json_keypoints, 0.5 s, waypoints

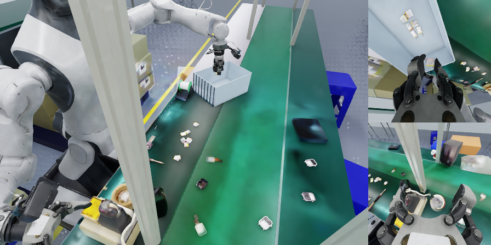R 357 -440 290, 89 37 -27, 38 -92 -2, 121. L 417 579 189, 8 3 -100, 46 -89 1, 20. Camera 639 -533 803, -27 69 -67, 93 37 0
{"right": {"points": [250.7, -484.8, 322.8, 330.5, -375.2, 291.9, 383.9, -505.2, 288.4]}, "left": {"points": [406.9, 574.5, 308.1, 425.9, 561.1, 188.8, 407.7, 596.3, 188.5]}}

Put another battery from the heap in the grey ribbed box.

{"left": {"points": [402.1, 605.9, 199.9, 423.6, 610.6, 81.6, 411.2, 626.3, 81.6]}}
